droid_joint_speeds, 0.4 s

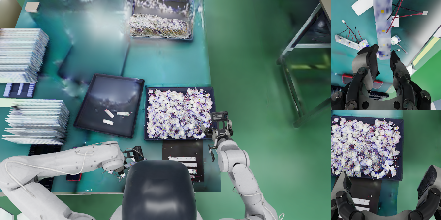R joints -68 -49 84 -135 -55 26 79, 461 -244 222, 82 12 -56, 14 -99 -2, 121. L joints -23 -36 31 -129 5 2 -68, 277 193 76, 0 0 -100, -94 -34 0, 18. Camera 79 -21 1220, 41 1 -91, 2 -100 0

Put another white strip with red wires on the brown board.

[0.00, 0.00, 0.00, 0.00, 0.00, 0.00, 0.00, 0.00, 0.09, -0.55, -0.18, 0.33, -0.17, 0.01, 0.00, 0.91]
